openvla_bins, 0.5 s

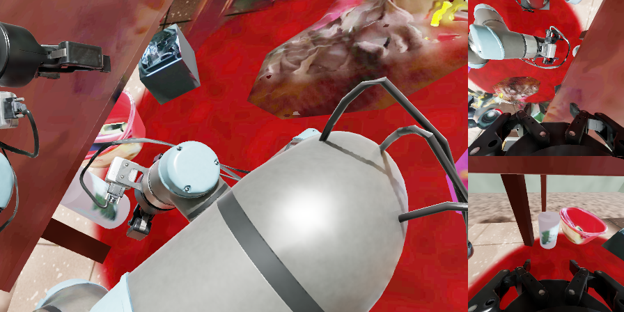R -171 85 966, -37 22 90, 28 -90 34, 88. L -216 -126 742, 43 -4 90, -90 3 43, 88. Camera 868, -40 -43 -81

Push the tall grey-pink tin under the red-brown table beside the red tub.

done
